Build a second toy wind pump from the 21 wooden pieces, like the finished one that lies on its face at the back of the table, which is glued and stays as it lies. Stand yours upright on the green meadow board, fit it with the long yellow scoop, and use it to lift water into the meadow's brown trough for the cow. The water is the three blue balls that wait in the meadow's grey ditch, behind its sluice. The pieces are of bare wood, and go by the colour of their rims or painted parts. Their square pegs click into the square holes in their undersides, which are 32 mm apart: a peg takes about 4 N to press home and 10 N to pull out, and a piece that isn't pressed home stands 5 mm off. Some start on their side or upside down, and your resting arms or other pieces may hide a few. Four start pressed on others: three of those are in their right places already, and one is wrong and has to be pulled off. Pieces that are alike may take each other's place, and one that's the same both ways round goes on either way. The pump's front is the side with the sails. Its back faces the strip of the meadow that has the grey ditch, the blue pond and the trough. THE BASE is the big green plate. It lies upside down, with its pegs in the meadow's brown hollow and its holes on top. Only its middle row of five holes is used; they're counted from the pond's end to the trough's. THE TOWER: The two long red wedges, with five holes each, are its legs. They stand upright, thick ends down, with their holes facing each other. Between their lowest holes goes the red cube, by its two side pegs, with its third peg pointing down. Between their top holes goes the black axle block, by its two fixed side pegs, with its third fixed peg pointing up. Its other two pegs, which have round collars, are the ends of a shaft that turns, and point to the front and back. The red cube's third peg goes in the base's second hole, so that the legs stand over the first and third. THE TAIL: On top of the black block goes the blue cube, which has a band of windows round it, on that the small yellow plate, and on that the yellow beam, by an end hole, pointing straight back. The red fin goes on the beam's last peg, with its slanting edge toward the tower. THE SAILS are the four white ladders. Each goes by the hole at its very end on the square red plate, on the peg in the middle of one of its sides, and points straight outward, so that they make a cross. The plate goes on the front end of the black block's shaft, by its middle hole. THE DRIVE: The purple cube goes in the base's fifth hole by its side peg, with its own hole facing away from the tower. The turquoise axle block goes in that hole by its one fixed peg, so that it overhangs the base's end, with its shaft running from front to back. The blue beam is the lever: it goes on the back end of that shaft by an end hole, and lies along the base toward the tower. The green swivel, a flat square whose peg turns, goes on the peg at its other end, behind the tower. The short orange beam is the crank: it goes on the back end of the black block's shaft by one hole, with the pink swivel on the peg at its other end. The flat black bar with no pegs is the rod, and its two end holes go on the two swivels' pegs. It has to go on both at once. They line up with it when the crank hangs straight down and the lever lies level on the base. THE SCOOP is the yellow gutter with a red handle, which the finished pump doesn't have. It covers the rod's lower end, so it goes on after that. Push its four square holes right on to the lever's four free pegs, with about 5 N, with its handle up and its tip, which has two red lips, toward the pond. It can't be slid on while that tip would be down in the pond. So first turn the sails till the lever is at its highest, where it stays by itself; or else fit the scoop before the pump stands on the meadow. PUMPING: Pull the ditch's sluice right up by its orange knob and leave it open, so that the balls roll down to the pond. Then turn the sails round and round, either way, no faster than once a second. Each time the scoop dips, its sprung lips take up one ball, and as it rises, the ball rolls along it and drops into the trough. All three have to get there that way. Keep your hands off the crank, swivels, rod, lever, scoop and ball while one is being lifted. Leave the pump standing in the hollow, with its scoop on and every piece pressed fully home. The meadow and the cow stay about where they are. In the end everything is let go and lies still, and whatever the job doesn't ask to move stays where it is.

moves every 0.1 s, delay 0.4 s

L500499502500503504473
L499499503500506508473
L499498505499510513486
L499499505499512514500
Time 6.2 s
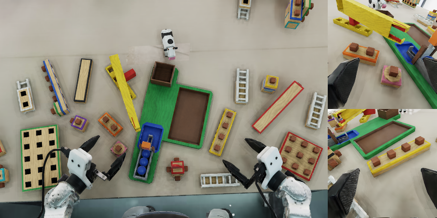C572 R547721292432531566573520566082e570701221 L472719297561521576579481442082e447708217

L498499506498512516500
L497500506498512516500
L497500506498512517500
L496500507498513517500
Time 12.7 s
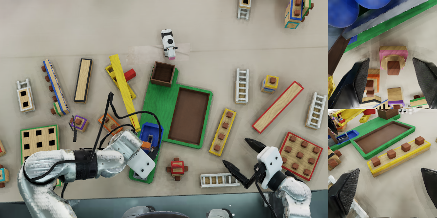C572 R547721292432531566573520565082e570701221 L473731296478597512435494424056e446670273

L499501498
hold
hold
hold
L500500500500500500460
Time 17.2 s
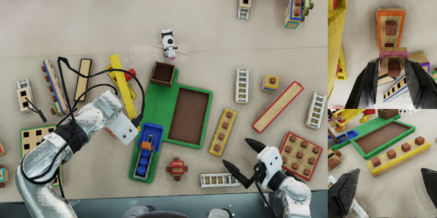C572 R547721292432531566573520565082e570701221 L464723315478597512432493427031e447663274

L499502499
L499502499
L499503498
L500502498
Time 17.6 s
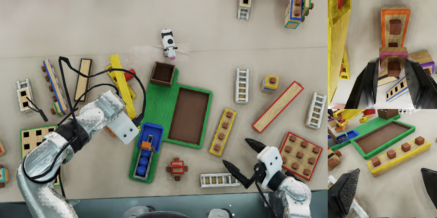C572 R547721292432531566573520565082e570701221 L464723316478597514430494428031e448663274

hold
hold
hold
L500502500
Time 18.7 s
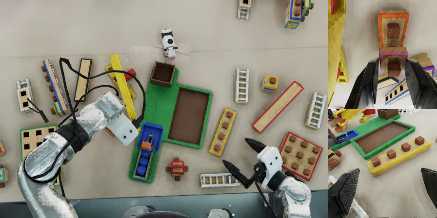C572 R547721292432531566573520565082e570701221 L464725315478597512430494429031e448664274

L499503501
L499504500499500500490
L499506499
L499507498
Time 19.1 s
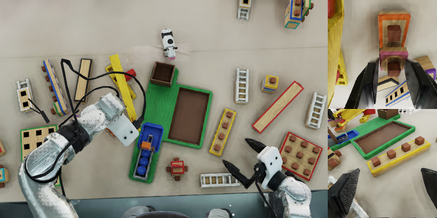C572 R547721292432531566573520565082e570701221 L464726315478597512430494429031e448664274

L499507497
L499507497
L499506497
L499506497
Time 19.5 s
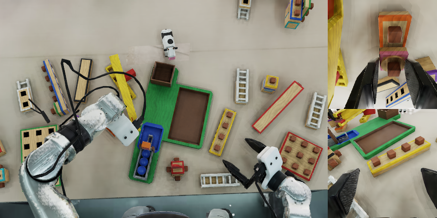C572 R547721292432531566573520565082e570701221 L464727316479597512430494429031e448665275

L499506497
L499506498
L499506497
L499506497
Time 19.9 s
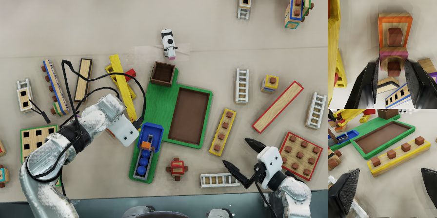C572 R547721292432531566573520565082e570701221 L464728315479597513430494428031e448665275

L499506497
L499506497
L499506497
L499506497
L499506497
L499506497
L500502499
L500499500
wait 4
L500500500501499500522
L500500500501500500522
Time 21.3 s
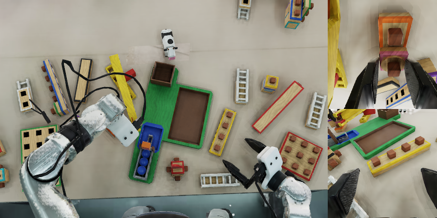C572 R547721292432531566573520565082e570701221 L464728316478597512430493429031e448665275

L500500500501500500517
hold
hold
hold
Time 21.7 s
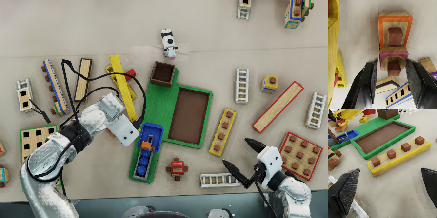C572 R547721292432531566573520565082e570701221 L464728316478597512430493429042e448665275

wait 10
L501486498
L501473497500499500500
L494468495500493500500
L487472493499487499500
L480482493499482499500
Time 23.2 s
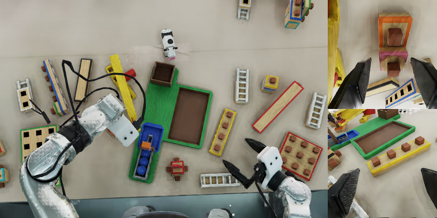C572 R547721292432531566573520565082e570701221 L464727315478597513430494429051e448665274

L479490494499482499500
L486495496499488500500
L488497498499490500500
L489499498500491500500
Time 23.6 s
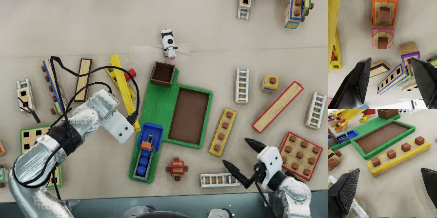C572 R547721292432531566573520565082e570701221 L461718314476596512436494423051e445660272

L487499499500490500500
L491500498500492500500
L494504498499495500500
L494506498499496500500e501497500
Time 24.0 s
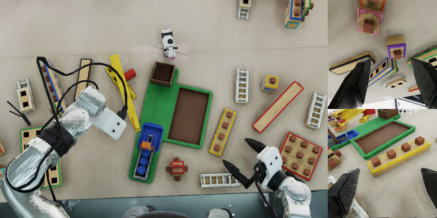C572 R547721292432531566573520565082e570701221 L455716312474596507450493414051e443659271

L495507499499496499500e502497501
L494507499499496500500
L495507500500496500500
L497504500
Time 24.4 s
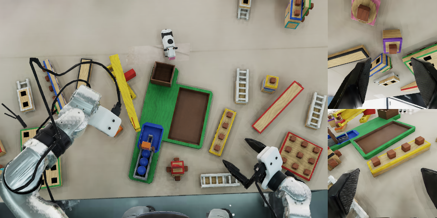C572 R547721292432531566573520565082e570701221 L451716312473596505459493409051e442659270

L499503500
hold
hold
hold
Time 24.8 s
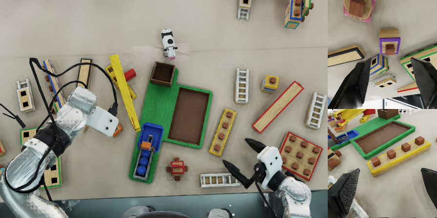C572 R547721292432531566573520565082e570701221 L449718312473596504462493408051e442659270

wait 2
Le495514498
Le491528496
L499495504e492531495
L500489508504500500500
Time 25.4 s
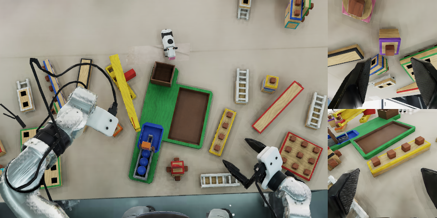C572 R547721292432531566573520565082e570701221 L449718312473596503463493407051e442659270

L499492505
L496499499
L495502496
L496503496
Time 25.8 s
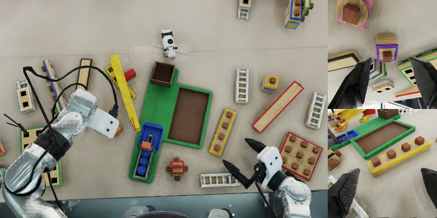C572 R547721292432531566573520565082e570701221 L449720311474597502463492407051e440667269

L498501498
hold
hold
hold
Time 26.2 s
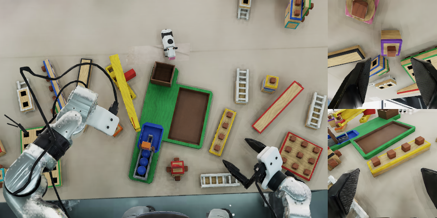C572 R547721292432531566573520565082e570701221 L449718312474596503463493407051e440668269

hold
L499511500
L498518500500500499500
L498521500
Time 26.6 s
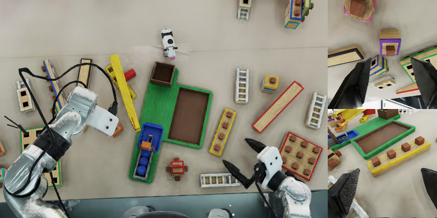C572 R547721292432531566573520565082e570701221 L449718312473596503464493407051e440668269

L498515500
L499512501
L499511501e503497502
L499511501e503496503
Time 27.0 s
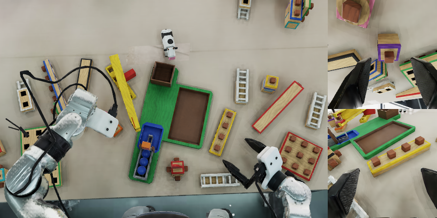C572 R547721292432531566573520565082e570701221 L448722311474597502464492407051e440670269

L499511499
L499510499
L500509500
L500510499
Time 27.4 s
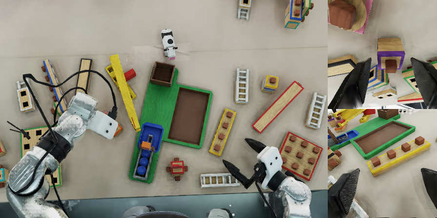C572 R547721292432531566573520565082e570701221 L448727312473596504463493407051e440671269

L501507499
L501503499
hold
hold
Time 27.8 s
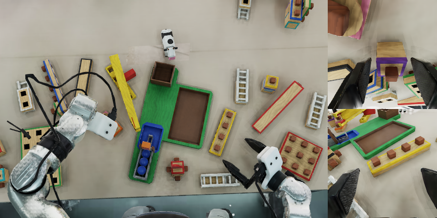C572 R547721292432531566573520565082e570701221 L447730312473596503463493407051e441671269

hold
hold
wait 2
L500500500500500499460
L500500500500500499460
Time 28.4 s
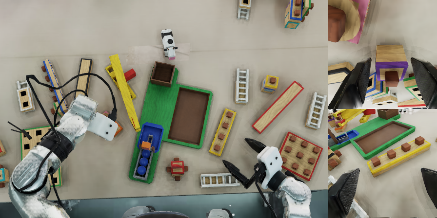C572 R547721292432531566573520565082e570701221 L447731312473596503463493407051e441672269

L500500500500500500464
L499500500500499500470
L499500500500499500470
L499500500500500500470
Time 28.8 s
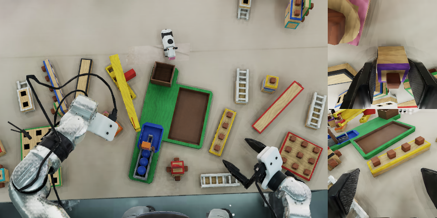C572 R547721292432531566573520565082e570701221 L447731312474597503463493407034e441672269

L497486498500499500490
L494473496500498500490
L485471489500495500490
L479478483500492499490
L476483480499491499490
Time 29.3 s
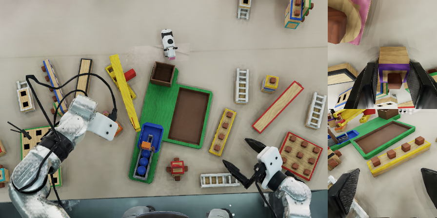C572 R547721292432531566573520565082e570701221 L447730312474597503464493407031e440671269

L476486480500491499490
L474489479500490499490
L472491478500489499490e487486479
L483496485499493499490e493489487
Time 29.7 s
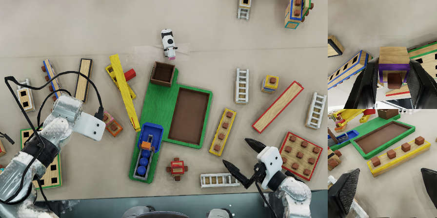C572 R547721292432531566573520565082e570701221 L441722308473596501471493405031e436667265

L482498484499493499490
L476499480499491500490
L469495476499489500490
L481498484499493500490
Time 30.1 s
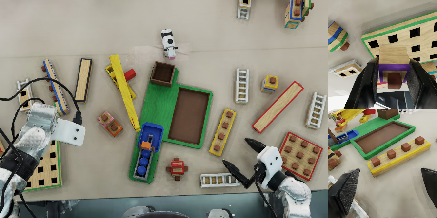C572 R547721292432531566573520565082e570701221 L430717300474596497484493401031e430663257

L481498484499493499490
L475498480499491499490
L467497476499488500490
L479499484499493500490
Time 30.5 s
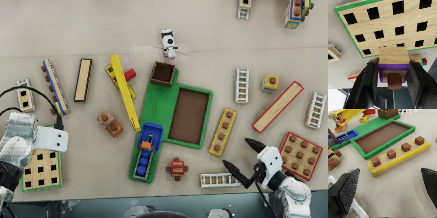C572 R547721292432531566573520565082e570701221 L420715293474596494497493400031e428660250

L481501486499494500490
L480501485499493499490
L478501483499492500490
L482501486499493500490
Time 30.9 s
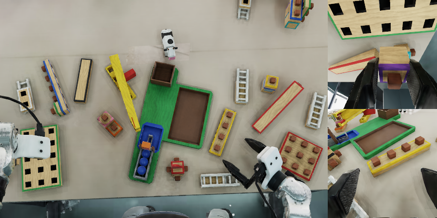C572 R547721292432531566573520565082e570701221 L413714287475596491507493401031e426658245

L488502490499496500490
L490505492499497500490
L492508493499497500490
L493509493499497500490
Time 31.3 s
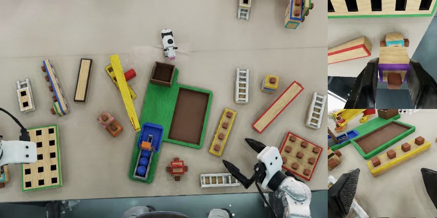C572 R547721292432531566573520565082e570701221 L406713282476597489516493402031e426658242

L494508494
L494508494499498500490
L494508494
L495508495499497500490
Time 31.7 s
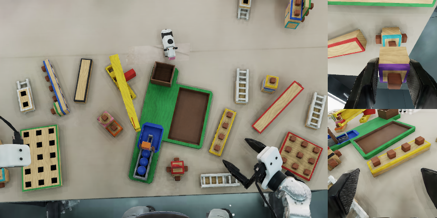C572 R547721292432531566573520565082e570701221 L402714279477596488520492402031e426658241

L497506496
L498504497
L498502497
L498502496
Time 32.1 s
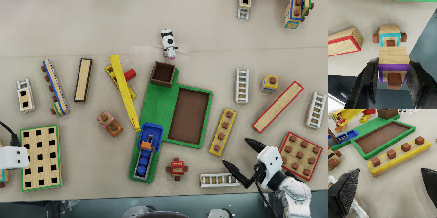C572 R547721292432531566573520565082e570701221 L401716278477596487522492403031e426658241

L498502497
L498502497
L498501497
L500501499
hold
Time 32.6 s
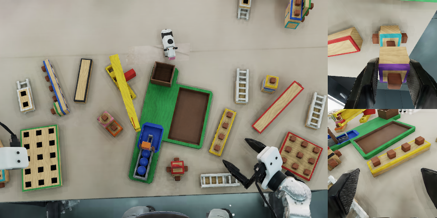C572 R547721292432531566573520565082e570701221 L401717278477597487523493403031e426658241

Le498509496
Le496521493
L500494508503501500490e495532491
L501489514506502500490e496539492
L500489513507501500490e498534495
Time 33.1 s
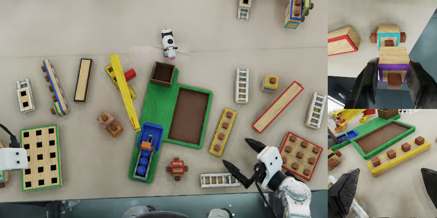C572 R547721292432531566573520565082e570701221 L400718276478596485524490403031e425660241

L499490511507501501490
L495491504503500503490
L496498496
L498503494
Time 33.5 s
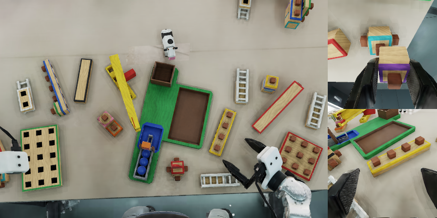C572 R547721292432531566573520565082e570701221 L401720275479596482524487404031e424669239

L499503494
L499502496
L500501498
hold
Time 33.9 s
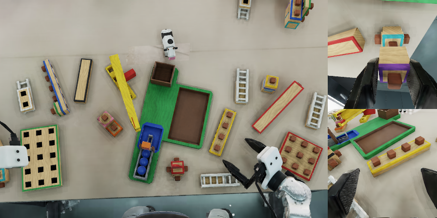C572 R547721292432531566573520565082e570701221 L401717279478597488523493403031e424672239

hold
L500504500501501500490
L500507501503501500490
L501506502503501500490
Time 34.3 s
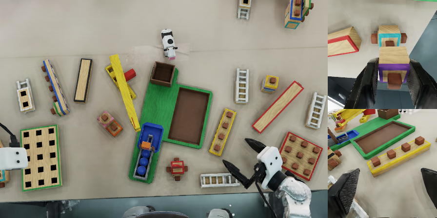C572 R547721292432531566573520565082e570701221 L400718278478597487523492403031e424673238

L502502503e500493499
L501500503e500493500
L502501500
L502502501
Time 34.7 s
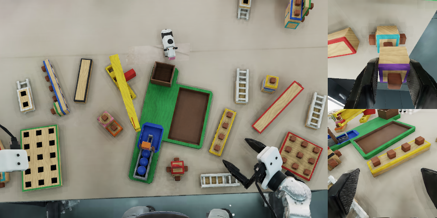C572 R547721292432531566573520565082e570701221 L400719277477597487523492403031e424673238

hold
hold
hold
hold
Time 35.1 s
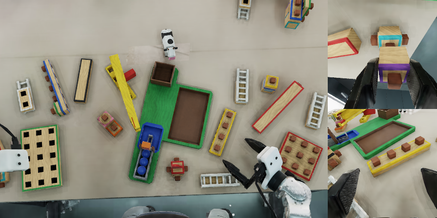C572 R547721292432531566573520565082e570701221 L400719277476596488522494403031e424671237

hold
hold
L500499501501500500490
hold
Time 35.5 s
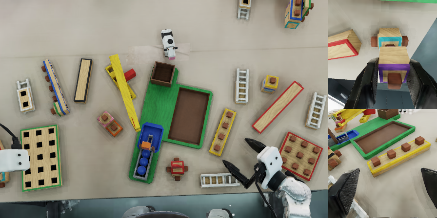C572 R547721292432531566573520565082e570701221 L400720278477597489522494403031e424671237

hold
hold
hold
hold
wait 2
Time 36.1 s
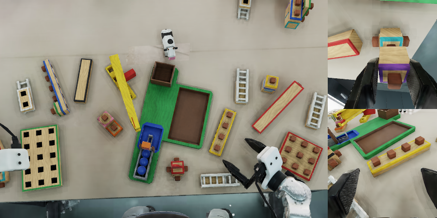C572 R547721292432531566573520565082e570701221 L400720278477597489522495403031e424671237

L501501500
L501501500501500500490
L500502501
L500503501
L500505501e500493501
L501506500e500493502
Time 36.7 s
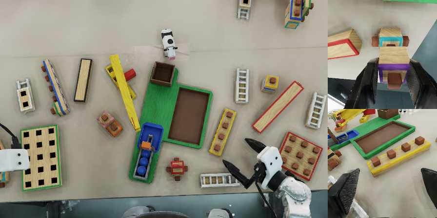C572 R547721292432531566573520565082e570701221 L400720278477597489522495403031e424671237

L501506498
L501507498
L501507498
L502509497
